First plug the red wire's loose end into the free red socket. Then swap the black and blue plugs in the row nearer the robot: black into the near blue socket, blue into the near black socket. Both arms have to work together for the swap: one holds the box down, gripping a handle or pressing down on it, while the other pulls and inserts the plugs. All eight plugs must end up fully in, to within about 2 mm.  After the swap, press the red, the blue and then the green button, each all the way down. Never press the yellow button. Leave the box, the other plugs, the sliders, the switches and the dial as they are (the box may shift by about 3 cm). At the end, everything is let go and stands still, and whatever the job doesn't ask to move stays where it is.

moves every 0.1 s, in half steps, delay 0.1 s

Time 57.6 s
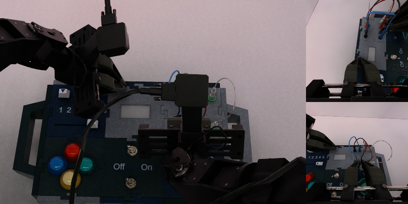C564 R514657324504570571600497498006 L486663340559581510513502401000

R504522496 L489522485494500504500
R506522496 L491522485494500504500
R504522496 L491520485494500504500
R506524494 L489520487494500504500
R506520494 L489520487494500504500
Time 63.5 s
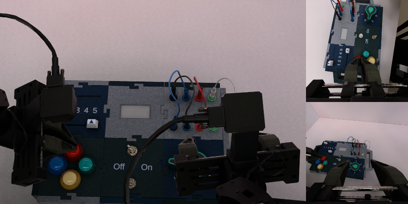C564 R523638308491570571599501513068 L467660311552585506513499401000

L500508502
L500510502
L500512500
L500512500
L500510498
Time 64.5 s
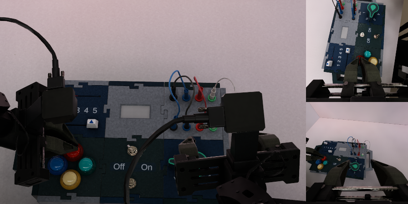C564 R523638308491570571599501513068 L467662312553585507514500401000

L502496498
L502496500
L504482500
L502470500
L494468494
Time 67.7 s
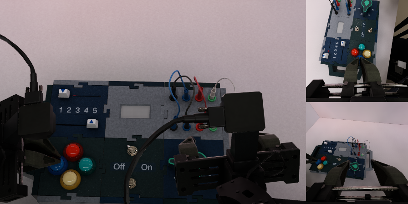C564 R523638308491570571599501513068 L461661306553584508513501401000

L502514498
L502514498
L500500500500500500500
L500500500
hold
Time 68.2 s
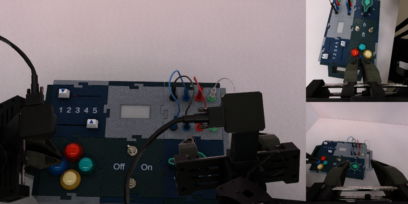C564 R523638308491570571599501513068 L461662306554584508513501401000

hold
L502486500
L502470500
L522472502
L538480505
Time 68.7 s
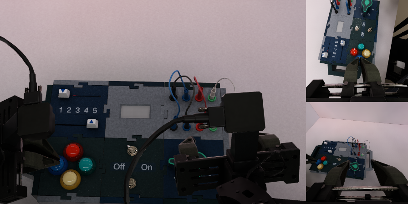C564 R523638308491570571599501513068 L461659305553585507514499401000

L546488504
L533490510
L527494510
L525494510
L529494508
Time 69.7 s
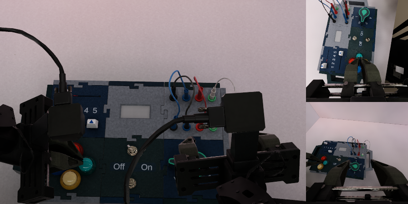C564 R523638308491570571599501513068 L471659304552585507512501401000

L515494509
L509494509
L509494509
L509494511
L509494509
L506496506
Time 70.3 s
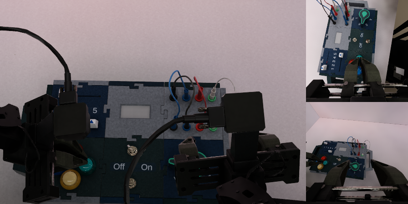C564 R523638308491570571599501513068 L472658305552585507513501401000

L504498504
hold
hold
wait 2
L500506498
L500512498498500500500
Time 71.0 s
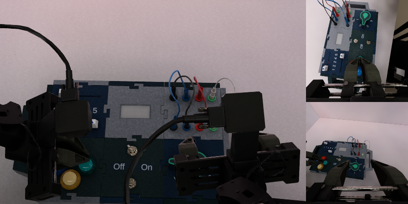C564 R523638308491570571599501513068 L473658306553585508513501401000

L500512496
L500510496
L498512496
L498514496
L498514494
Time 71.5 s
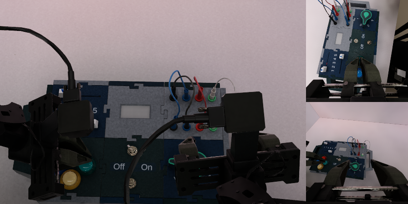C564 R523638308491570571599501513068 L474660306553585508513501401000

L496514494
L495514492
L495514492
L493518490
L493518488
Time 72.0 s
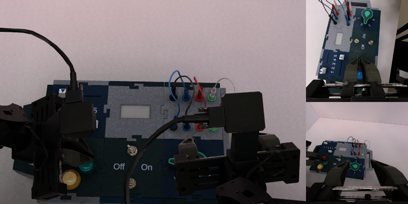C564 R523638308491570571599501513068 L474662307553584508513501401000

L491518489
L500500500500500500500
L500500500
hold
L498502496
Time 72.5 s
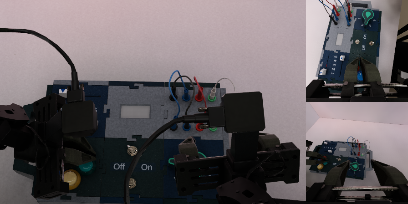C564 R523638308491570571599501513068 L475662307554584509513502401000

L498484498
L496468498
L484432499502502498526
L470404500504504498526
L458392503504504500540
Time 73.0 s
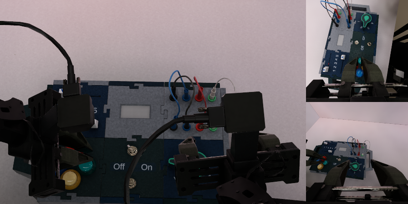C564 R523638308491570571599501513068 L473652307554584507514499401023

L454392504504502502527
L468430502504502502514
L482468503
L494490504
L498496504
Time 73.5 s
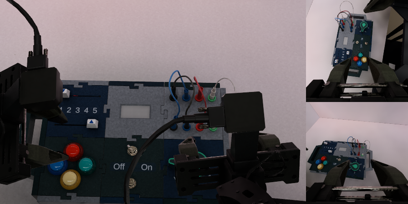C564 R523638308491570571599501513068 L467640306554584507512501401049

L498496506
L498496506
L498496506
hold
hold
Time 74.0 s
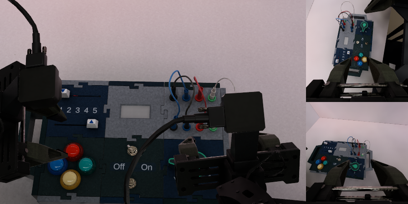C564 R523638308491570571599501513068 L467639307554584508513501401049

hold
hold
hold
hold
hold
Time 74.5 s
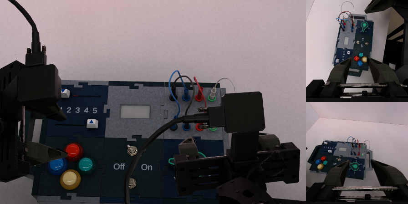C564 R523638308491570571599501513068 L467639307554584508513501401049

hold
hold
hold
hold
hold
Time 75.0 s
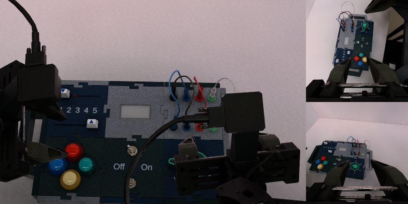C564 R523638308491570571599501513068 L467639307554584508513501401049

hold
hold
hold
hold
hold
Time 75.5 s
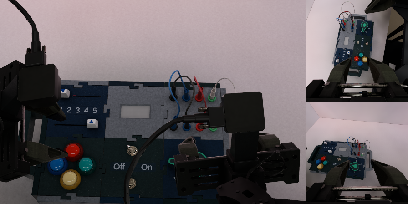C564 R523638308491570571599501513068 L467639307554584508513501401049

done
